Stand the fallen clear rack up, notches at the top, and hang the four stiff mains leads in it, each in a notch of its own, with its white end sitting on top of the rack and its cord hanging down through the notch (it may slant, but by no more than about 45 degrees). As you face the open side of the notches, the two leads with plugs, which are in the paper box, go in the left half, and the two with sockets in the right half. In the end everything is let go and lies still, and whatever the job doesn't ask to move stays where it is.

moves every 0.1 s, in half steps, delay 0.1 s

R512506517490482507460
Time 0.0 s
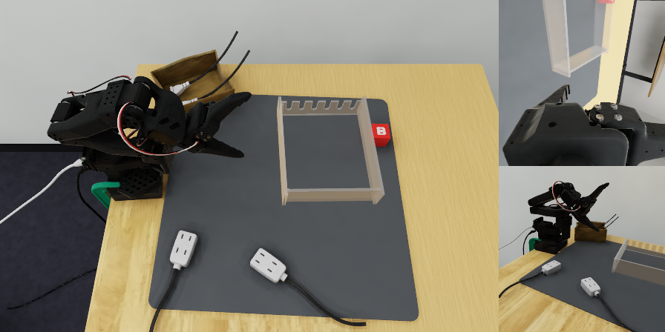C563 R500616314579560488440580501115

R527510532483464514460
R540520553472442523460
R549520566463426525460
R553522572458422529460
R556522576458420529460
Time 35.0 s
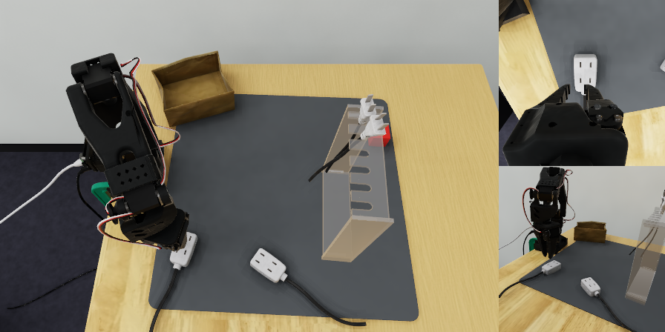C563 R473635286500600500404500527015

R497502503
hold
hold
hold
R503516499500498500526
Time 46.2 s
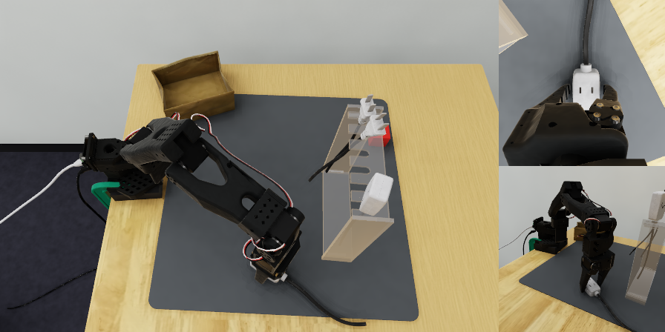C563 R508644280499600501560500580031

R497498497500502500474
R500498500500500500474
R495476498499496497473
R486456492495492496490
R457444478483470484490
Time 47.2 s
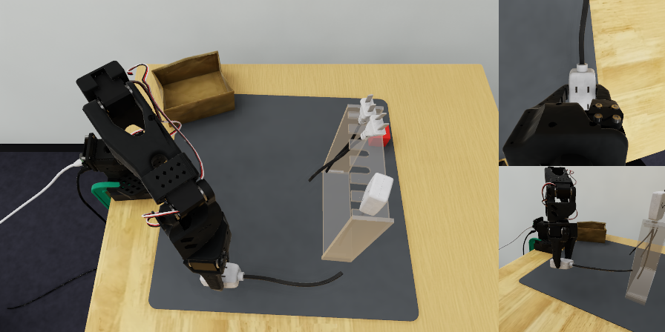C563 R490629273520594472512526596027

R489462500443442505490
R505462502443442510490
R520458505441442509490
R532458508441444509490
R541456512439444508490
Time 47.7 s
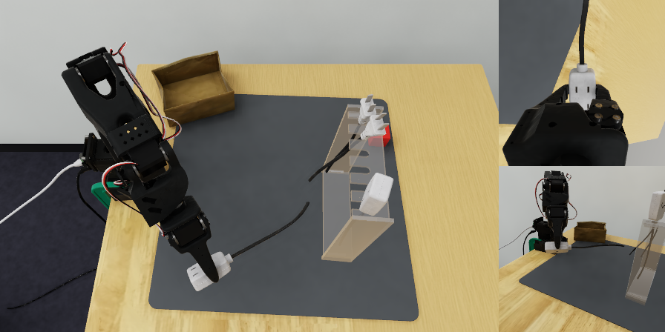C563 R489619273538573443461569562027

R545456516437444509490
R549456522437446509490
R549456527437448509490
R551456532432450509490
R552456536432452509490
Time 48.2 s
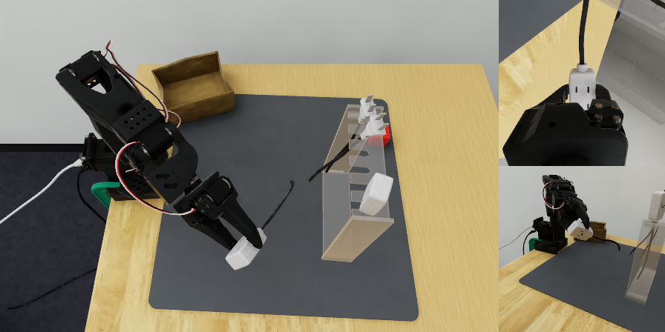C563 R502608278565541436439578487027

R552454541432456511490
R551454543429458512490
R552454545427462511490
R552454550430464510490
R550452549437468504490
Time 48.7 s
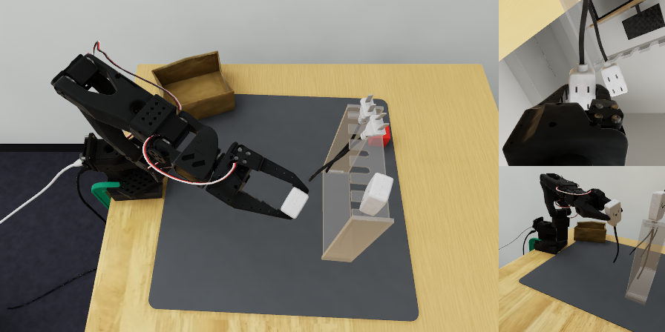C563 R517597290587510453452531418027

R547456547444472503490
R542466539458478501490
R538472532473482497490
R522482519488490497490
R507486508498496495490
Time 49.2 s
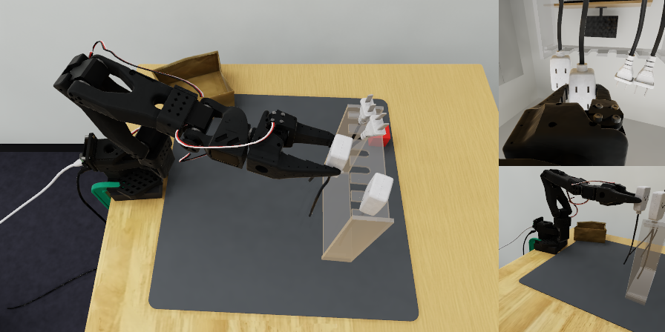C563 R526591298594500467467500406027

R503490503
R503490503
R503490503
R503490503
R501494503
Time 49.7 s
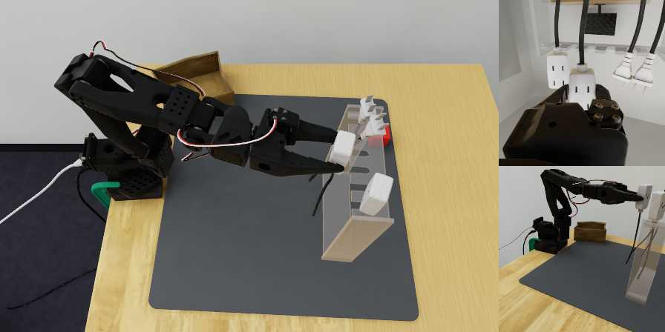C563 R526590298595499467467500405027

R501496503
hold
hold
hold
hold
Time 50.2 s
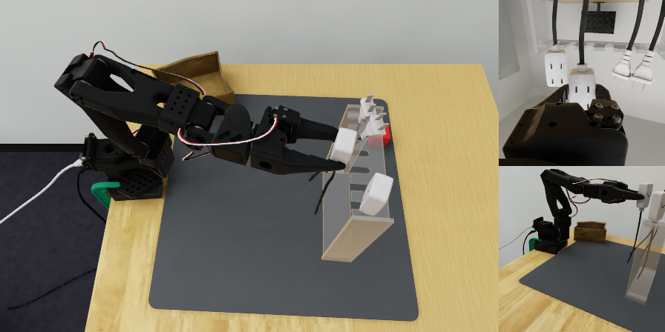C563 R526590298595498468468500405027

R504502502
R508506506499496502490
R513504501
R515500496
R517500497
R520500496
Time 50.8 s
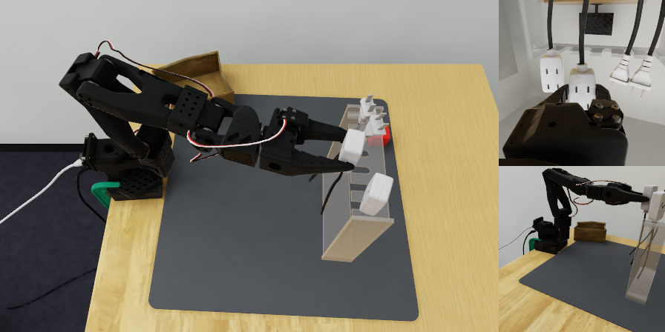C563 R529590298595499469469500405027

R519502497
R519502497
R518502499500498500490
R515500500
R511512500502500501490
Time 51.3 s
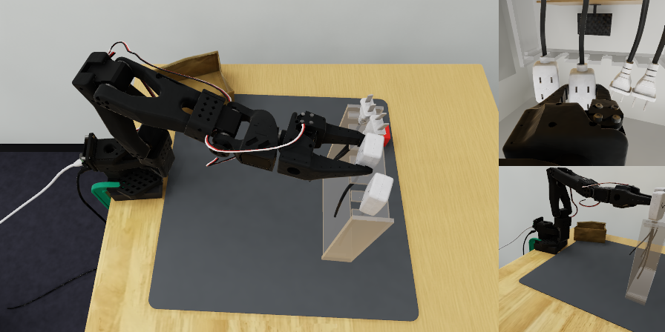C563 R534591298595499470470500405027

R505522498501500503490
R503516499
R500508500
R500508500
R500508500
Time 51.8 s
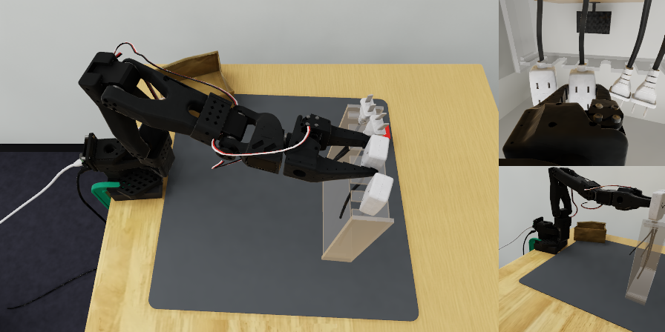C563 R536592298596498471471500404027

R498508499
R498508499
R500506500
R500504500
hold
R496502494501502503514
R495502487501506503508
R476502496500504500505
R459500508
R444500517
R437498522502500501500
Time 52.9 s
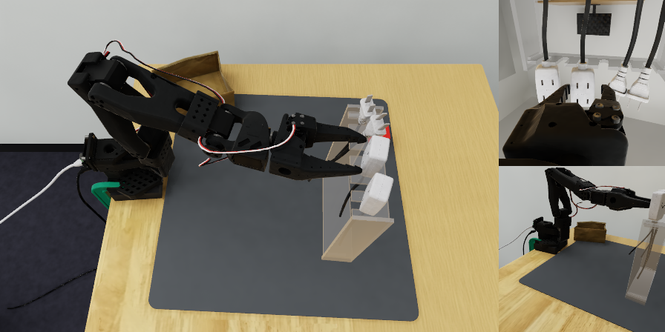C563 R530592299595498470470500404034

R448500523503498503500
R461498520503496503500
R478498510
R496500505
R499504502
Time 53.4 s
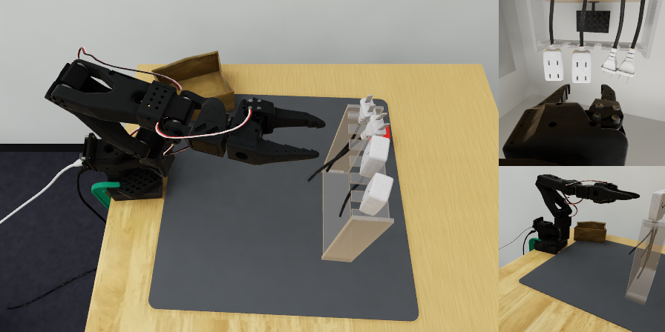C563 R520591303596498471471500404034

hold
hold
hold
hold
hold
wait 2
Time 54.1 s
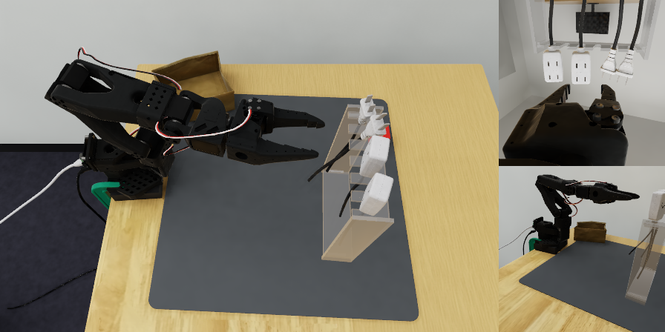C563 R520591303596499471471500404034

hold
hold
hold
hold
hold
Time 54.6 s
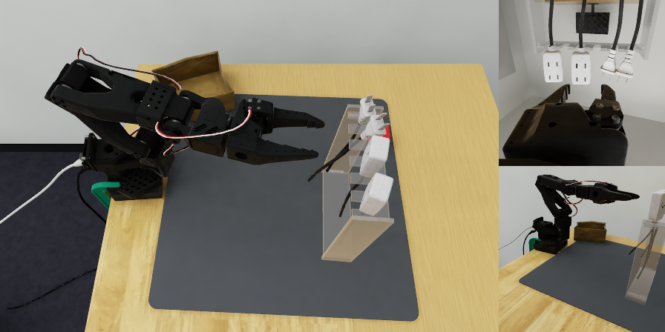C563 R520591303596499471471500404034

done
